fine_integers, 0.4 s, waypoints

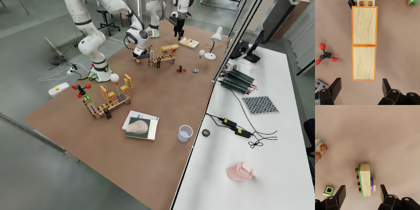R 196 -195 106, -38 31 -87, -63 -78 -1, 66. L 486 66 272, -1 0 -100, -77 64 1, 76. Camera 865 -1173 860, -23 55 -80, 89 46 6
19618,-19547,10571,-27162,9527,7154,6579,48617,6637,27183,13310,-28303,-21,7625

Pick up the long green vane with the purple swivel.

18847,-17909,6092,-27194,9376,7350,6557,48666,6674,27145,13327,-28307,-16,7617
